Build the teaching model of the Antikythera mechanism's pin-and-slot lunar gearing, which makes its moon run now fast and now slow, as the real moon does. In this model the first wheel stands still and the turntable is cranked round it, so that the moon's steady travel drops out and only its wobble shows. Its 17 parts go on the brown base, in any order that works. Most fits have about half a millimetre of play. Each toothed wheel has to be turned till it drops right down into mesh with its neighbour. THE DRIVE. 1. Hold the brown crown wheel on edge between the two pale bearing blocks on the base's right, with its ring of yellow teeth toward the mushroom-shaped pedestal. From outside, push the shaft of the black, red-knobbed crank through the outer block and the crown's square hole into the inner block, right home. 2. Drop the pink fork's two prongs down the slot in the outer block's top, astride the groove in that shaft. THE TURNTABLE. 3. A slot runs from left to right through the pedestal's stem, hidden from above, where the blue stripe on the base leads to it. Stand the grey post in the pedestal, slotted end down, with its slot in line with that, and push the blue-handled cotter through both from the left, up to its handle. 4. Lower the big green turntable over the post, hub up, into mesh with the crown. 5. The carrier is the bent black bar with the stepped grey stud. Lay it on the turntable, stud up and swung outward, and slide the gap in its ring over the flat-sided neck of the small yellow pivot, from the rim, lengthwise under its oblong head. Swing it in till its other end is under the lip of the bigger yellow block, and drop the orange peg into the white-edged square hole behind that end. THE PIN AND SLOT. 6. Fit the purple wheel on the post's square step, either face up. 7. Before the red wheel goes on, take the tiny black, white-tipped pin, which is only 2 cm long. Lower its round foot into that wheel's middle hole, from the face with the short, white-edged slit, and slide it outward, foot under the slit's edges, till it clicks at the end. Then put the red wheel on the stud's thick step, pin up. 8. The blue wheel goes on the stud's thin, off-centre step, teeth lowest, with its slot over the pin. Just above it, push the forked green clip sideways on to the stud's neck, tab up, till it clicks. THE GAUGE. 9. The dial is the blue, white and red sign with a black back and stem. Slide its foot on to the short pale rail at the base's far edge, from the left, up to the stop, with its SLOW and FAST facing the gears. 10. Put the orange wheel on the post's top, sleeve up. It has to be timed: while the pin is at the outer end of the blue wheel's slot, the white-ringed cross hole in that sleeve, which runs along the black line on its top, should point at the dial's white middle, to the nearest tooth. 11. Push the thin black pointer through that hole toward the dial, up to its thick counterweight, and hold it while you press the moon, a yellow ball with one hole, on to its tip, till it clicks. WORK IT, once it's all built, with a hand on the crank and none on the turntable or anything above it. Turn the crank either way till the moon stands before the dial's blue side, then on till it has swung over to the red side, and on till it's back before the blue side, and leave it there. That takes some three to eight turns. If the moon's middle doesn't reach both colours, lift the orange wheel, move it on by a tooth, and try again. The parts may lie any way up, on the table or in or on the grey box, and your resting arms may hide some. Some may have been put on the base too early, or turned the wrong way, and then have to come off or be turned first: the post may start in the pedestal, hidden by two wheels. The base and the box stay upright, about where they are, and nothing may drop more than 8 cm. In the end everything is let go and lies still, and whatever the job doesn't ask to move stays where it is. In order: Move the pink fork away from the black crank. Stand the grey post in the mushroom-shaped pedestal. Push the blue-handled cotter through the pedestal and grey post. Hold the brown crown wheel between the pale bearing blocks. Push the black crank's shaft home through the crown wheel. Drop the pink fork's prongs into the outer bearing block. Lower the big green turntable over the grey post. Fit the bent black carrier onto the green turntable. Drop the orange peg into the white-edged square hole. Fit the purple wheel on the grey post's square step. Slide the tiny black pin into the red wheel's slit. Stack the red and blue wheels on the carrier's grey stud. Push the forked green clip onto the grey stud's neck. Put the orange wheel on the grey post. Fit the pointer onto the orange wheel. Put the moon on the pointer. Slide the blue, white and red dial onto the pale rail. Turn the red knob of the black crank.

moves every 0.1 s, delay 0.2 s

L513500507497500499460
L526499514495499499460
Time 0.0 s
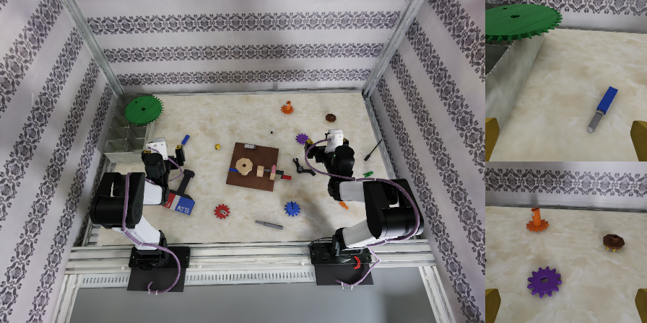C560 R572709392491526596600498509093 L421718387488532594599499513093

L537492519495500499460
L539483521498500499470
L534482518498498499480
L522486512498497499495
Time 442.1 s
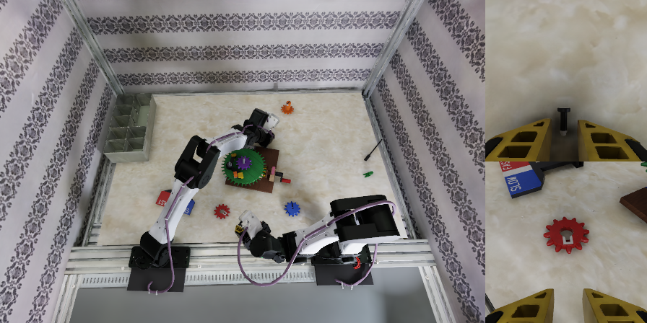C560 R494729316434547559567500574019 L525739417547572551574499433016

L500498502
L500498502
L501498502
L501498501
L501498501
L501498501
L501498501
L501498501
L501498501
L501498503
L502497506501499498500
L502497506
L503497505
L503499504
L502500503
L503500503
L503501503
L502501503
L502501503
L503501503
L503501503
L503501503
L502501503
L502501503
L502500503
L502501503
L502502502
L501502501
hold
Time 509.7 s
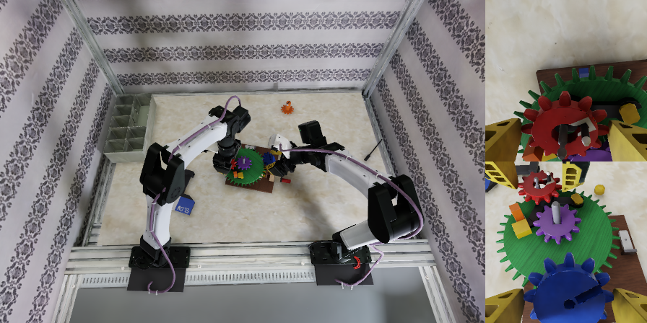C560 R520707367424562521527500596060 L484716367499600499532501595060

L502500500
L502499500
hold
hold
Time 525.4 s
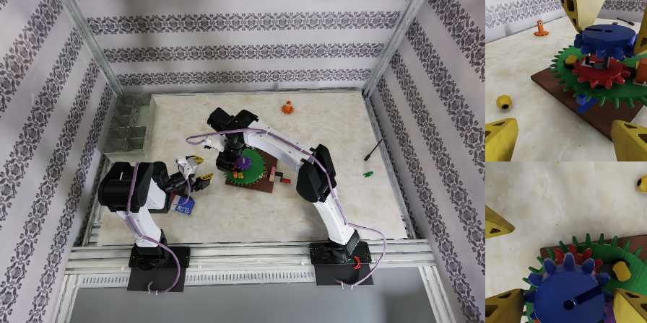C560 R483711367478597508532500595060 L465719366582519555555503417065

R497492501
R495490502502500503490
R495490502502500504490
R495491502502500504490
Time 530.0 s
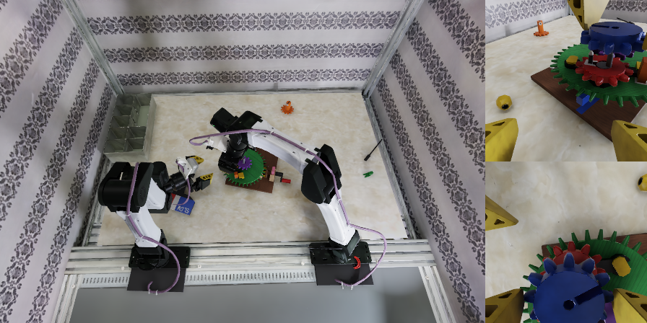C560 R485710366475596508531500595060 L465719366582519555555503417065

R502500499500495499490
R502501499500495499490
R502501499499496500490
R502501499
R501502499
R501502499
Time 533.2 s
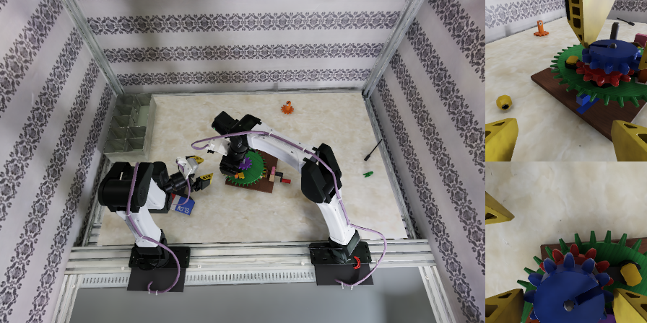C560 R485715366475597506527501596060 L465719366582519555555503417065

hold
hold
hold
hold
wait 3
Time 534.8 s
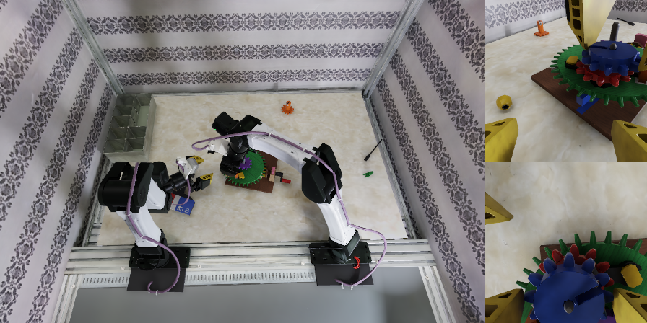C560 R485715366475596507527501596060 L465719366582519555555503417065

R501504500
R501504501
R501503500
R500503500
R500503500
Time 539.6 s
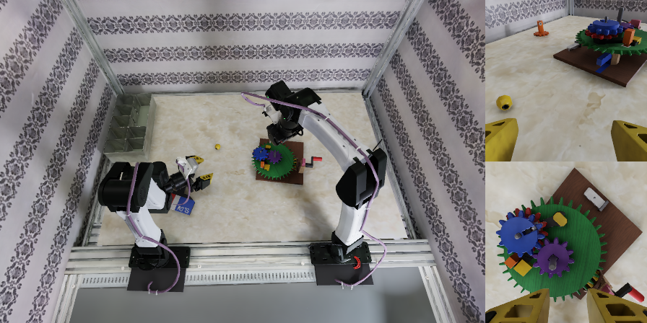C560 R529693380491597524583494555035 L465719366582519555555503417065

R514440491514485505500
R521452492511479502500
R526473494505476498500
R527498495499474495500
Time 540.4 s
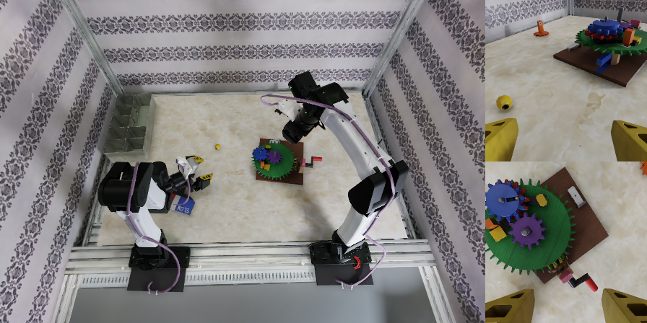C560 R542685379489596527561486578046 L465719366582519555555503417065

R519526488490469499500
R517530489491469500500
R516533490491469502500
R513538493493473504500
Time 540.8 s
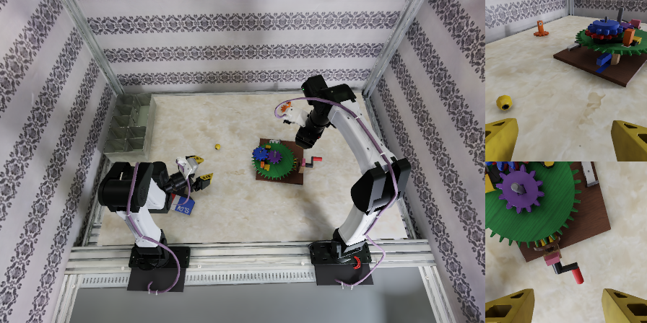C560 R552693377489598514535490593046 L465719366582519555555503417065

R509541498495477506500
R504539502497482506500
R496536504499487506500
R490533504499492506500
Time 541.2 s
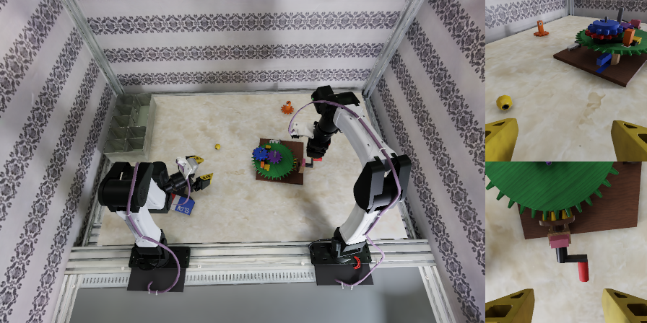C560 R558704374488599505517497598046 L465719366582519555555503417065

R488531503499496506500
R488527503499498506500
R488521502499498506500
R489517501499498506500
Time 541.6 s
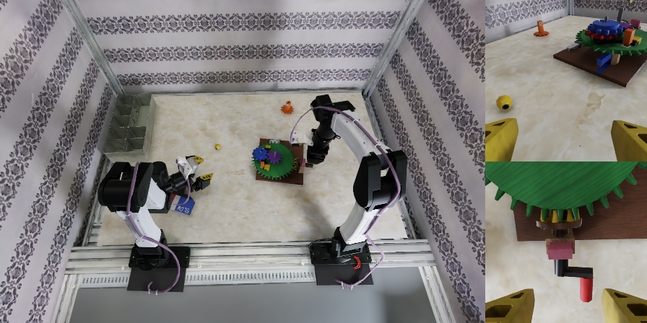C560 R558713374488599503512498599046 L465719366582519555555503417065

R490515499499499505500
R490515497498499505500
R490514497497499505500
R490512497497499505500
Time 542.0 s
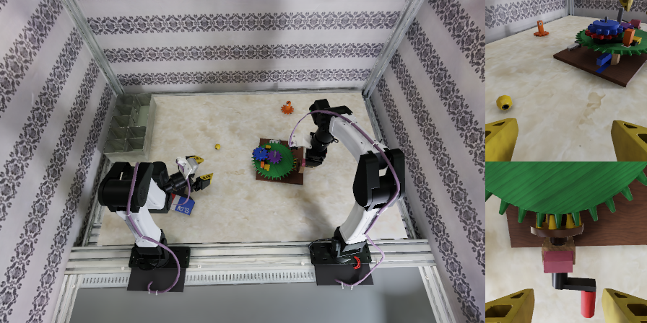C560 R558718374487599504512498599046 L465719366582519555555503417065

R490513496497499505500
R490513495497499505500
R490510496497499505500
R490507497497499505500
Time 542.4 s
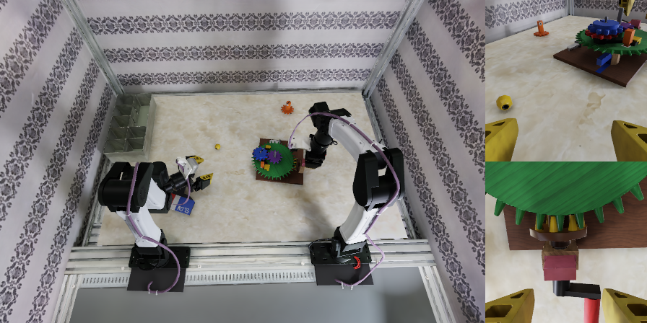C560 R558720374487599503512498599046 L465719366582519555555503417065

R490505498497499505500
R490505497497499505500
R490505497497499505500
R490504497497499505500
R491504497498499504500
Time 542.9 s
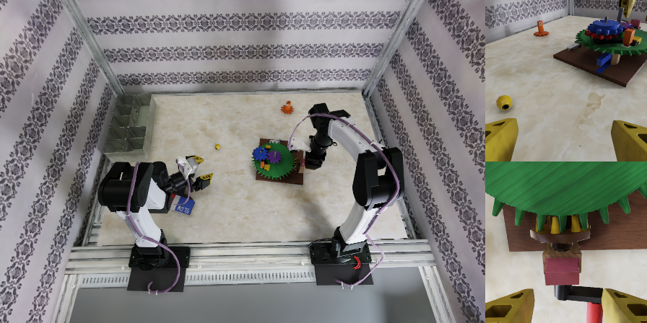C560 R558721374486599503512499599046 L465719366582518555555503417065

R493502498498499503500
R495501498
R498501499
hold
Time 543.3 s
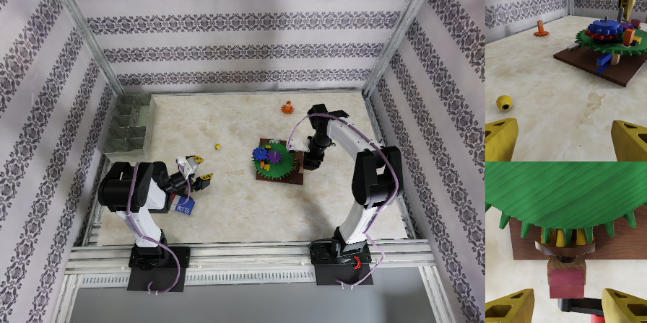C560 R556722373483599501511501599046 L465719366582518555555503417065

hold
hold
R500507502502500499500
R499514504
R498519503
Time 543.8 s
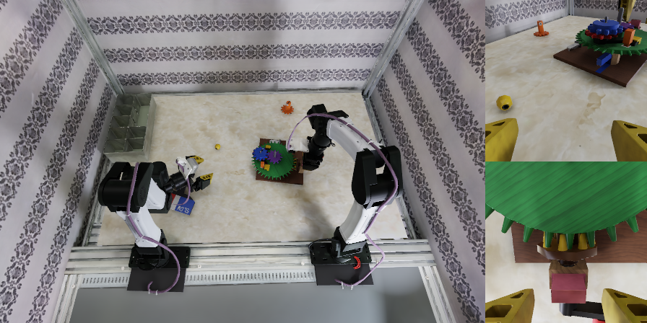C560 R556722373483598501511501599046 L465719366582518555555503417065

R498519503
R499517503
R499514503
R500509504502501499480
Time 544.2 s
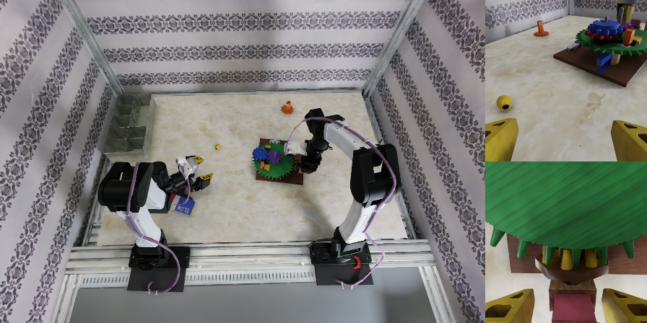C560 R555728372483598500510502600046 L465719366582518555555503417065

R501505504501501499480
R502502503501501499489
R502501500
R502501500
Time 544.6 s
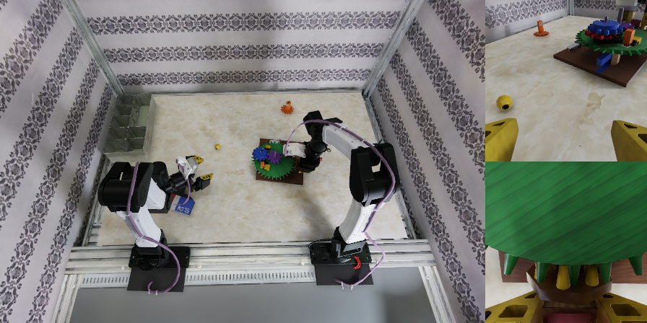C560 R554730373483598502509500600030 L465719366582518555555503417065

R502501500
R502501500500501499507
R502501500
R502501500500501499490
R502501500
R502501500
R502501500
R502501500
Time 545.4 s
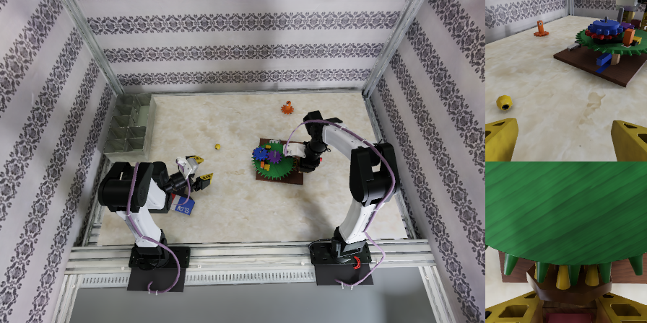C560 R554730373483598502510500600030 L465719366582518555555503417065

R494501499500502499490
R485501497500504499490
R478501495500504499490
R470501494500504500490
R465501493
R462501493
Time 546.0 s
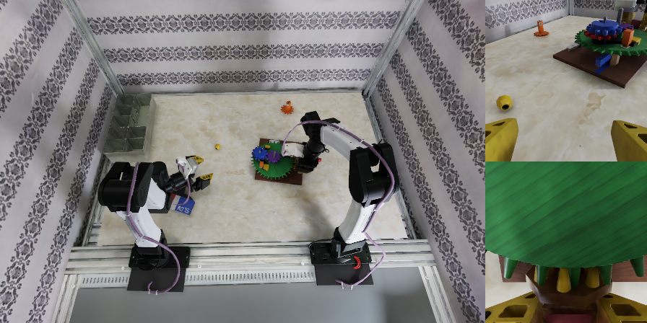C560 R552730372487599502515500599030 L465719366582518555555503417065

R459501493500499504490
R457501493501498505490
R455501493501497506490
R500500500500500500490
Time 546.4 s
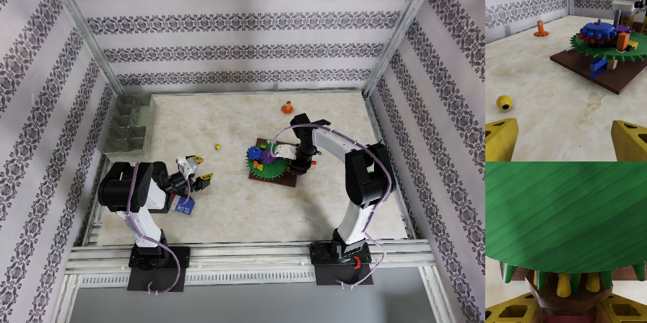C560 R546730370490599502520500598030 L465719366582518555555503417065

R500500500
R502500501
hold
R498498502
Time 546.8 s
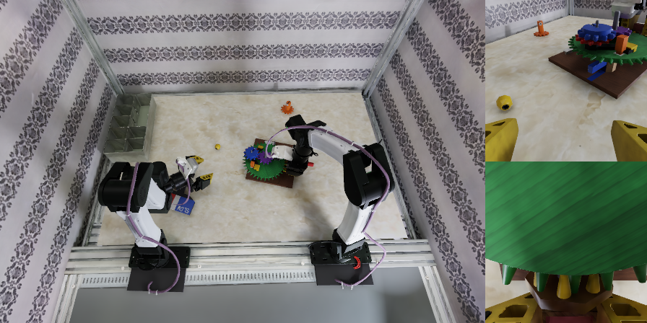C560 R545730369490600502521500598030 L465719366582518555555503417065

R497497501501498502490
R493497501501497503490
R490497501501497504490
R491497501501497504490
R488497501501497504490
R486497500501497503490
R486497500500497503490
R483497500501497503490
R480497500501496503490
R480497500501497503490
R481497500501496503490
R482497501501496504490
R483497501501495504490
R483497501501495504490
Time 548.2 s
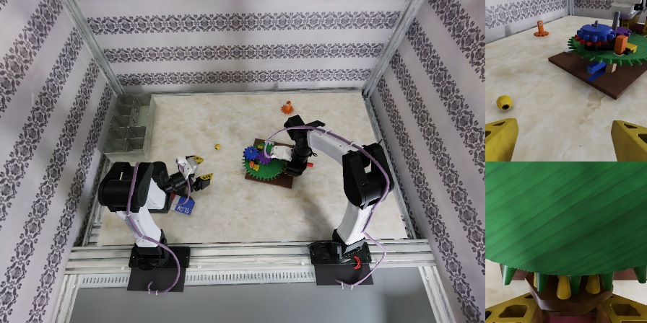C560 R544730369491600502522500598030 L465719366582518555555503417065

R483497501501495504490
R483497501501495504490
R483497501501496504490
R483497501501496504490
R483497501501495504490
R483497500501495504490
R483497500501495504490
R483497500501495504490
R483497500500495504490
R482497501501496506505
R482496501501496509500
R481496501501496509500
R480497500501496509500
R478497500500496508500
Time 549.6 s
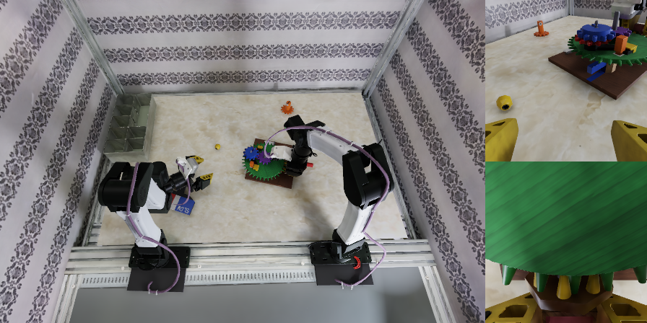C560 R544730369491600502522500598030 L465719366582518555555503417065

R476497500500496508500
R474496500501495508500
R471497499501495508500
R472496499501495508500
R472496499501495508500
R474496500501495509500
R475496500501494509500
R475496500501494509500
R475496500501494509500
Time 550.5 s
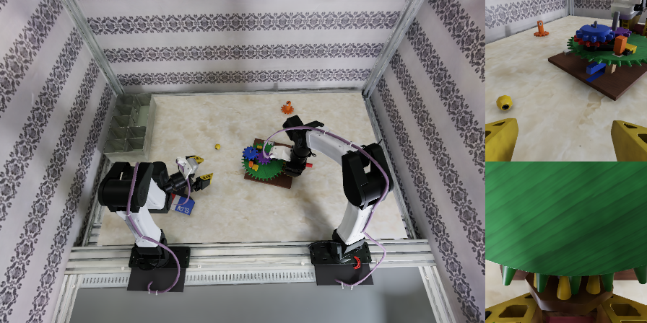C560 R543730369491600502523500597030 L465719366582518555555503417065

R475496501501494508500
R476496501501494508500
R476496501501494508500
R477496501501494508500
R478496501501494508500
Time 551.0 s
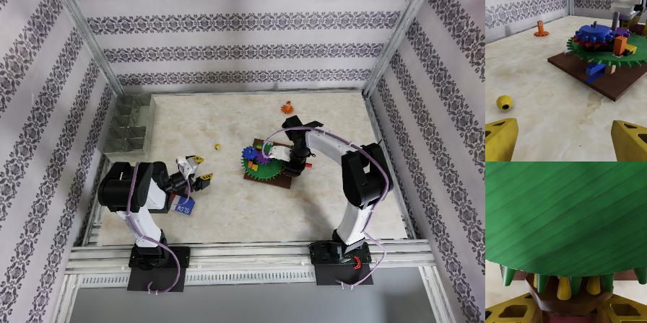C560 R543730369491600502523500597030 L465719366582518555555503417065

R479496501501495508500
R481496501501495508500
R482496502500495508500
R482497502500495508500
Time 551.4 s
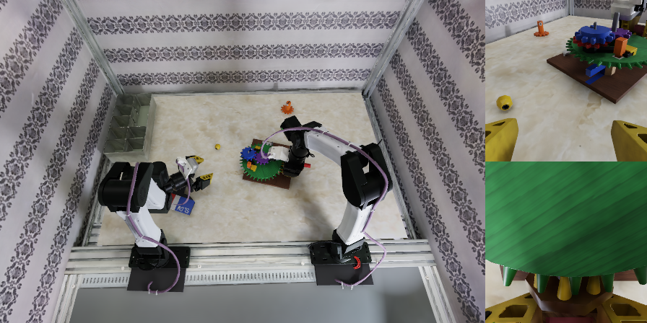C560 R542730368491600502522500598030 L465719366582518555555503417065

R482496502501495508500
R482496502501495508500
R482496502500495508500
R482496502501495508500
R482496502501495508500
R482496502500495508500
R482496502500495508500
R483490506503496509490
R483484510505497510490
R482485510505497510490
R481485510505497510490
R479485509505497510490
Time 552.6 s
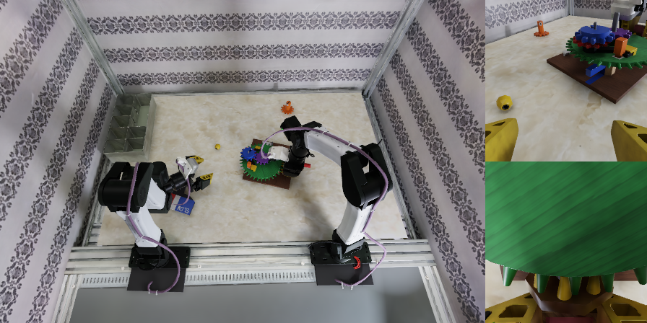C560 R542730368491600502522500597030 L465719366582518555555503417065

R476485509505496509490
R473485509505496509490
R471485508505496509490
R473485509505496509490
R474485509505496509490
R475485510505496509490
R477485510505496509490
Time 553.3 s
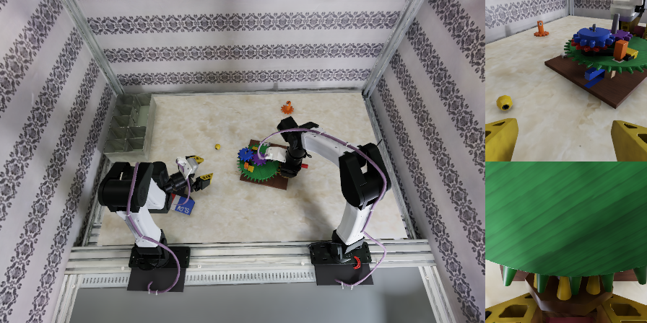C560 R539730368490599502522500598030 L465719366582518555555503417065

R478485510505496509490
R480485511505496508490
R481485511505496508490
R481485511505496508490
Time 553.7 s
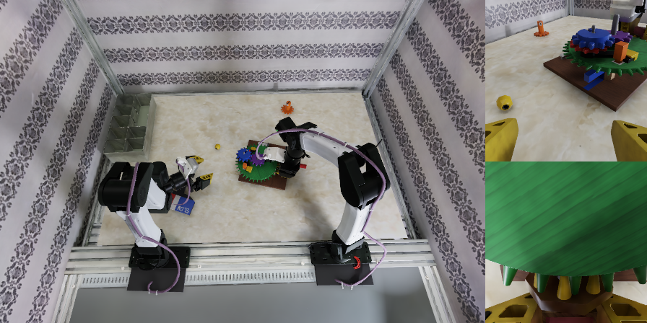C560 R538730367490599502521500598030 L465719366582518555555503417065

R481485511505496508490
R483485510505497508490
R485485510504497508490
R488485509504498507490
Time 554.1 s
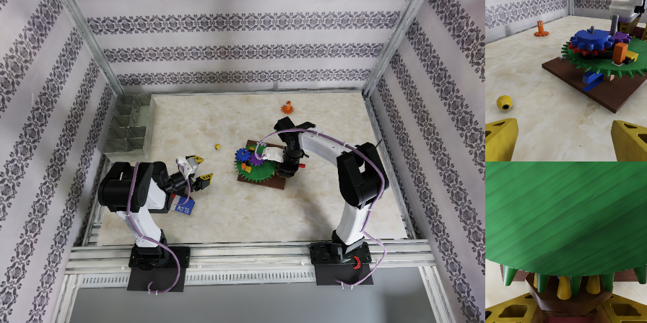C560 R536730368489599502520500598030 L465719366582518555555503417065

R491486509504499506490
R492486508504500506490
R494486507504500505490
R495487507504500505490
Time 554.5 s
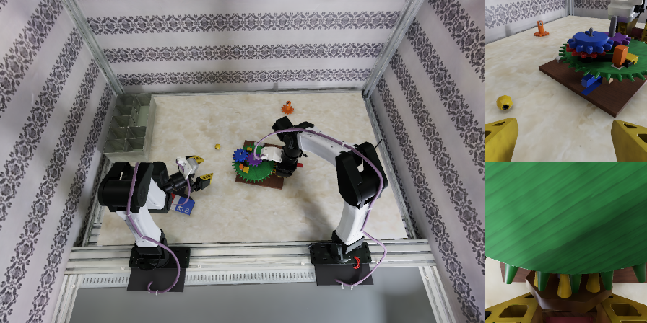C560 R534730368487599502518500598030 L465719366582518555555503417065

R496488506504500504490
R497489505503501503490
R499490505503501503490
R500491505503502502490
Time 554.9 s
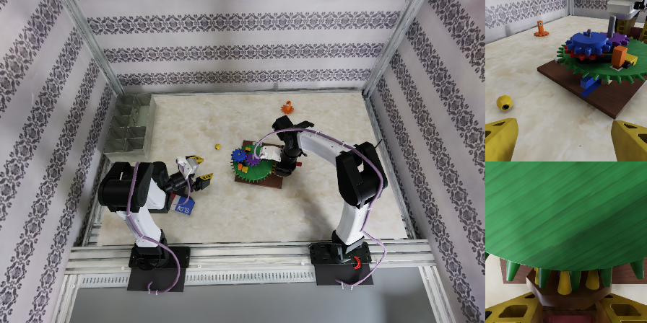C560 R533729369484599502517500599030 L465719366582518555555503417065

R501492504503502501490
R502493503503502501490
R502493504503502501490
R502494503
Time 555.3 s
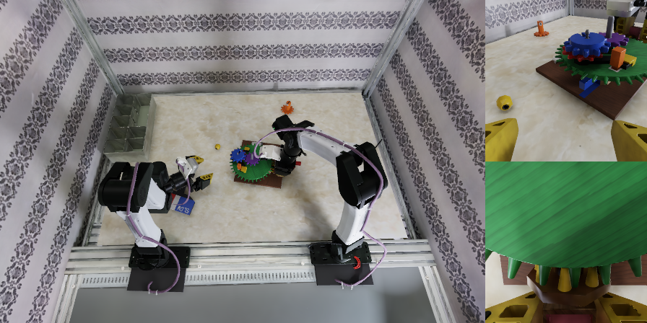C560 R532728369483599502516500599030 L465719366582518555555503417065

R503496503
R503498503
R504500503
R504500502
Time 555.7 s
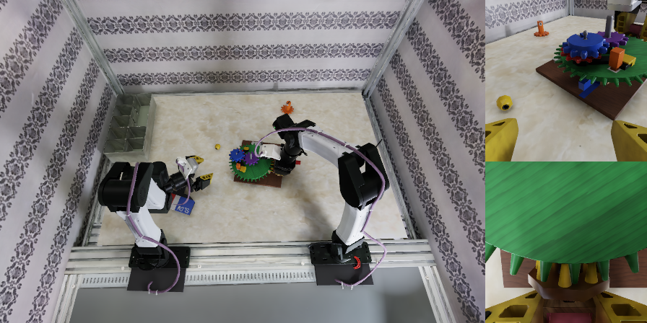C560 R531727369481598503517500599030 L465719366582518555555503417065

R504501502501501497490
R504501502501501497490
R504501503501501497490
R504501503
R504501502
R504501502
R502501502
R499501501
R496502500
R493502499
R490503498
R489504498
R490505499
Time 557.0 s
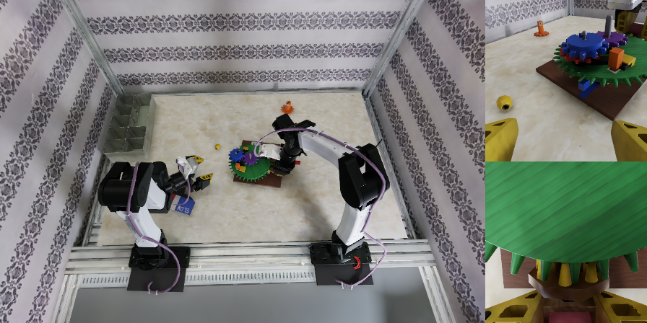C560 R531726368481598503518500598030 L465719366582518555555503417065

R489507499
R488508499
R487510499502497499490
R487511499502497499490
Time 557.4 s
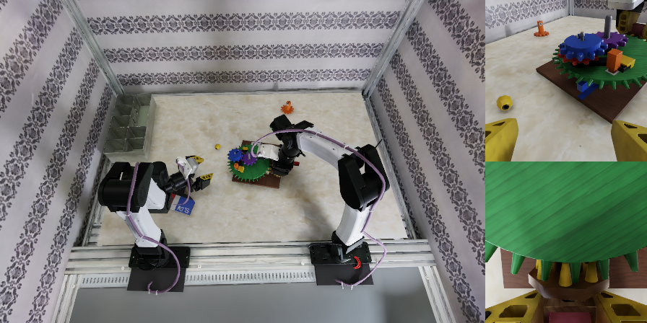C560 R530726367482598504521500598030 L465719366582518555555503417065

R488513500502496499490
R489514501502496499490
R490514501502496499490
R490514501502495499490
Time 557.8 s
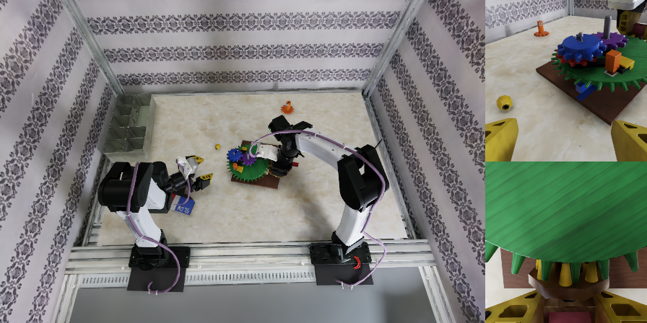C560 R529726367482598504522500598030 L465719366582518555555503417065

R490514501502495499490
R490514501502495499490
R490514501502495499490
R491514502502495499490
R493514502501496499490
R497514502500497499490
R501513502
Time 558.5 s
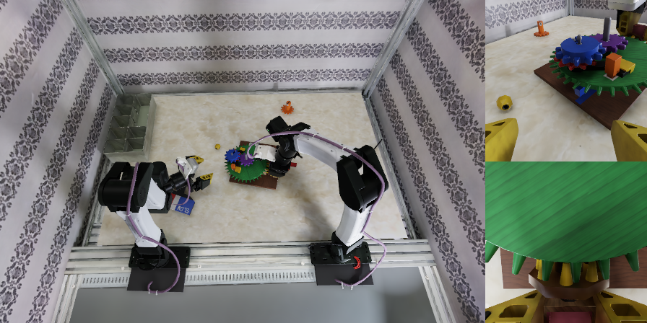C560 R526726367481598505520498598030 L465719366582518555555503417065

R503511501
R504508500
R506507498498500497490
R508505497498501496490
